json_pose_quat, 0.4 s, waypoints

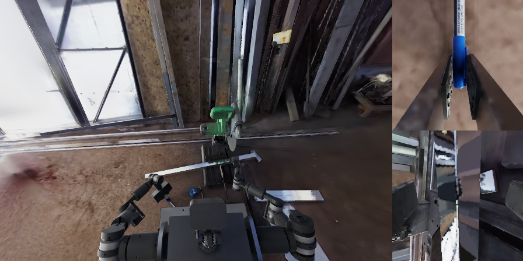R 602 -331 152, 74 -24 -63, -66 -14 -74, 86. L 352 287 23, -26 -25 -93, -71 70 1, 11. Camera -47 22 1396, 64 0 -77, -4 -100 -3
{"right": {"position": [0.602, -0.331, 0.152], "rotation": [0.193, -0.648, 0.627, -0.387], "gripper": 0.086}, "left": {"position": [0.352, 0.287, 0.023], "rotation": [0.169, 0.379, -0.908, 0.066], "gripper": 0.011}}

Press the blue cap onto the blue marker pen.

{"right": {"position": [0.630, -0.338, 0.129], "rotation": [0.195, -0.647, 0.627, -0.386]}, "left": {"position": [0.353, 0.287, 0.018], "gripper": 0.027}}
